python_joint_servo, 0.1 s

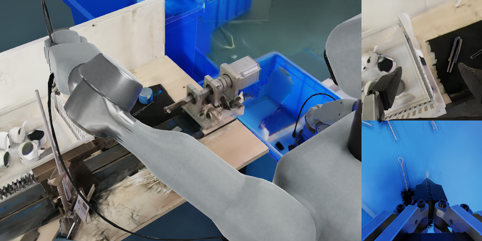R joints -22 50 -60 28 130 -38 6, 425 -461 -333, 8 15 -98, -61 -77 -17, 1. L joints -59 -66 121 -61 -130 38 7, 749 248 214, 47 -11 -88, -32 -95 -5, 74. Camera -205 541 1077, 56 -40 -72, -58 -81 0
right.servo_j([-0.387, 0.868, -1.040, 0.492, 2.273, -0.657, 0.102])
right.gripper.move(0.001)
left.servo_j([-1.024, -1.154, 2.104, -1.069, -2.278, 0.657, 0.130])
left.gripper.move(0.074)

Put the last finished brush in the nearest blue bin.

right.servo_j([-0.371, 0.874, -1.124, 0.479, 2.325, -0.645, 0.080])
right.gripper.move(0.000)
left.gripper.move(0.075)
